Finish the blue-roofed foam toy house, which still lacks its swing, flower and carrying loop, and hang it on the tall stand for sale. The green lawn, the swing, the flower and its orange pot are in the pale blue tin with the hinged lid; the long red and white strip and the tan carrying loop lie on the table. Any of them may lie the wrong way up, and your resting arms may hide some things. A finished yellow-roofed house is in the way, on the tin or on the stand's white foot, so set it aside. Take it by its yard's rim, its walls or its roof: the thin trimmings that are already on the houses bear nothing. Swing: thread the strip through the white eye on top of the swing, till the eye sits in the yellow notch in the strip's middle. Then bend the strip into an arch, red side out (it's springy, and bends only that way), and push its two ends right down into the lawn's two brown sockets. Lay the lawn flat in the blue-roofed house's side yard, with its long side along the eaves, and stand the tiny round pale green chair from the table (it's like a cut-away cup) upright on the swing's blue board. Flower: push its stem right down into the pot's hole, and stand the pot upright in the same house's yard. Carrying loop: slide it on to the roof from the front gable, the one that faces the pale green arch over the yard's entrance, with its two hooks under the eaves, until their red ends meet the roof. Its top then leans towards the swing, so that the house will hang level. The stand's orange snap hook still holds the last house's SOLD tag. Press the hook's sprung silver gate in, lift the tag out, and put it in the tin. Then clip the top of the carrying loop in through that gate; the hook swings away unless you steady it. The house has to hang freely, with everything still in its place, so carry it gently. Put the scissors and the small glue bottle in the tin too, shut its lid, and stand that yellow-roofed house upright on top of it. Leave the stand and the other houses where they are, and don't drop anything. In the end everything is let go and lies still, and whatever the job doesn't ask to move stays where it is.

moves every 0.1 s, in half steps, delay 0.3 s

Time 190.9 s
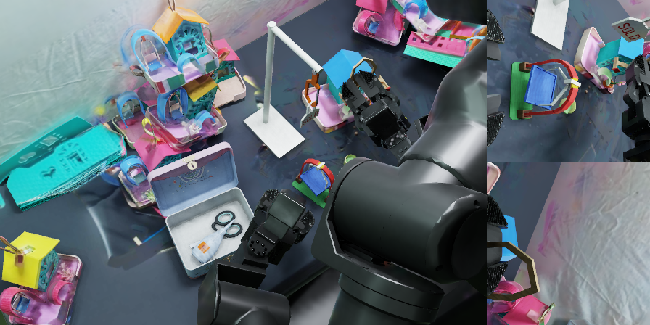C563 R559737425467520592578450539006e656684376 L526748356537557573584512447035e515663240

L528512507516496485500
L537520502513496483500
L524514500506498489500
L518510501506500491500
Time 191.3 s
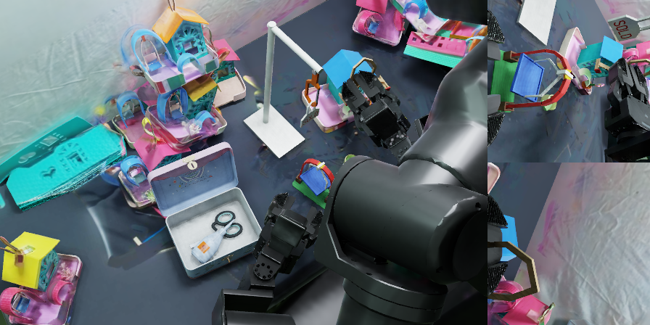C563 R559737425467520592578450539006e656684376 L532751358539542582588508453035e522669243

L518506501508500490500
L522510500506500491500
L520508500505502493500
L518506501505502493500
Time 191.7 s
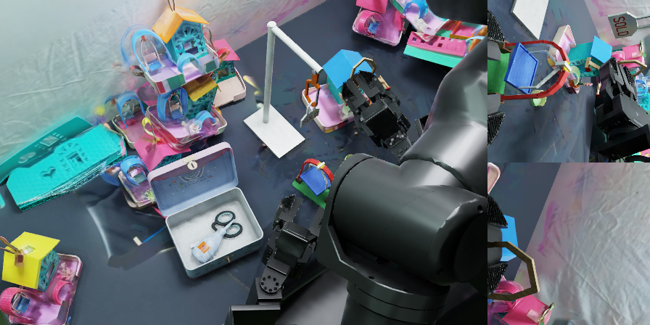C563 R559737425467520592578450539006e656684376 L536753358540533586590505457035e526674247

L516506499505500493500
L516508499505500493500
L518508499505502493500
L514504500
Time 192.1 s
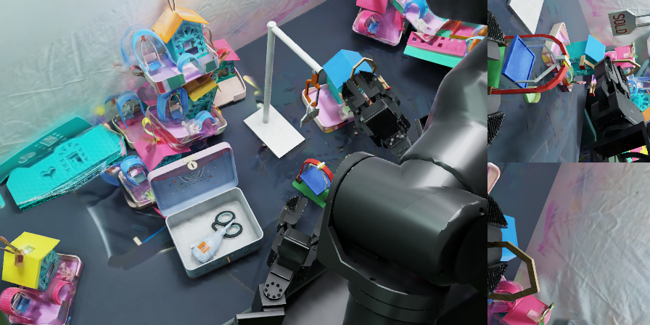C563 R559737425467520592578450539006e656684376 L538754359540528588591502458035e529677250

L510502500
L508502499
L508502499
L508502499
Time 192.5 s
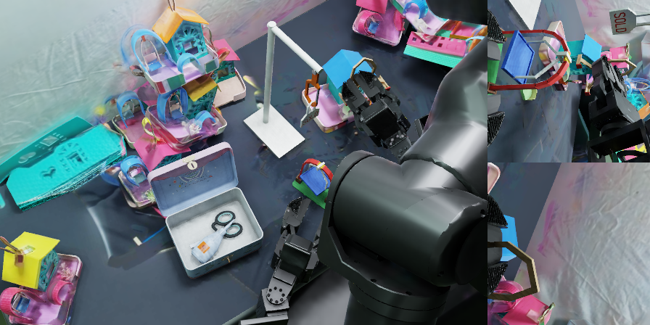C563 R559737425467520592578450539006e656684376 L539755359540524589591501459035e530679253

L508500499
L510500498
L506502499
L506502497
L506502497
L506500497
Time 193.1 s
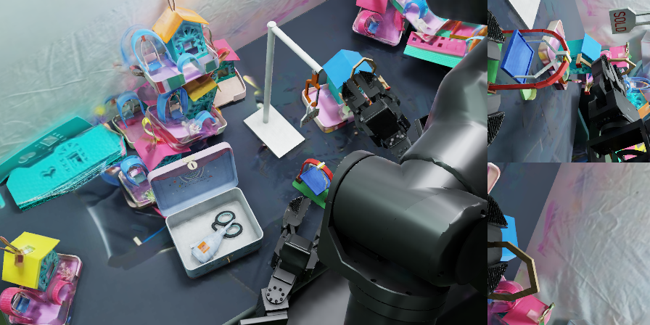C563 R559737425467520592578450539006e656684376 L540755359540524588591501458035e530679253

L506500497
L506500499
L506500499
L506502497
L506502497
L506502497
L506500497
L506500497
L506500497
L506502497
L506502497
L504502499
L504500499
L504500499
L504500499
L504502497
L504502497
R499500504
R497500507
R496498511500500502496
R494498513e499500482
R492500514e499502480
R498502513
R498500514
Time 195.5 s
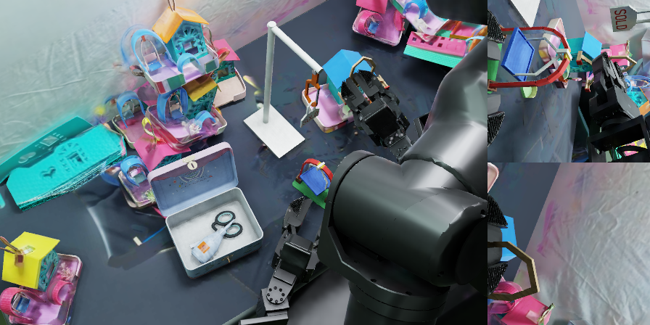C563 R558737426466520592578451539006e656684376 L540755359541524588591500458035e530679253

R496500513
R494500513
R495500515
R496498511
